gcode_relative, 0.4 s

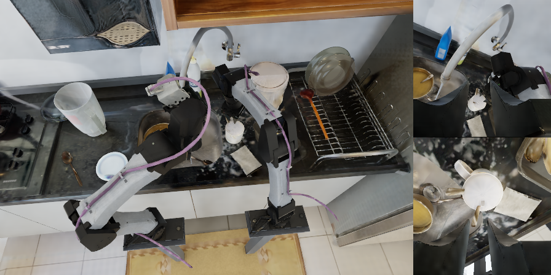R 383 -108 160, 23 -23 -94, -66 -76 2, 27. L 277 47 438, 99 3 -10, 7 -88 47, 33. Camera -196 34 983, 52 -3 -85, -9 -100 -2

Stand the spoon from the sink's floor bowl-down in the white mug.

T1 G91 G1 X-0.5 Y0.4 Z-41.3 A-0.3 B0.3 C-0.1 S25.7
T2 G91 G1 X0.0 Y0.0 Z0.0 A0.0 B0.0 C0.0 S32.9
